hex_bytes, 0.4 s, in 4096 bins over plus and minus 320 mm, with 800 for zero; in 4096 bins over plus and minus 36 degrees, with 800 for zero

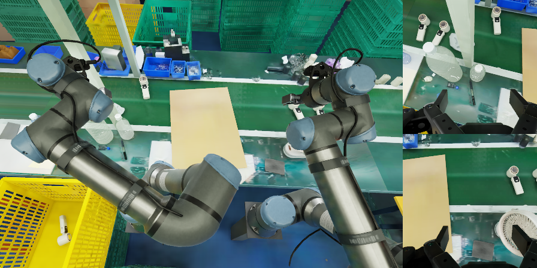R 389 602 514, 0 87 49, 100 1 -2, 88. L -396 600 508, -13 88 45, 97 3 23, 88. Camera 1023, 2 85 52, 100 -3 0

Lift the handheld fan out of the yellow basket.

8008008008008008000006BE4D57BB9A979048D000
